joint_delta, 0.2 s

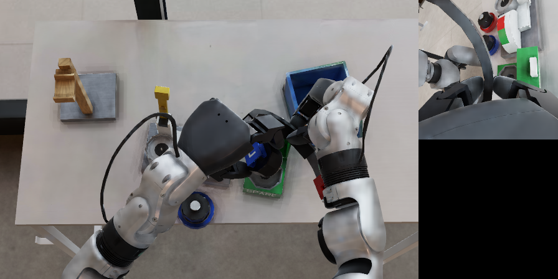R joints -68 -27 26 52 -37 45 65, 359 -140 138, -41 68 -61, 77 -10 -63, 9, tips -23 79 126, -23 96 123, -56 47 56. L joints -45 11 -29 -12 41 13 -27, 294 -76 249, 0 -60 -80, 50 -69 52, 43, tips 13 52 126, 12 103 132, 44 34 51. Camera 39 1 1029, 34 -1 -94, -3 -100 0

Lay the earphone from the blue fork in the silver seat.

R502500500499500501496491t500500500i500500500 L508493490452518531480480i500500500
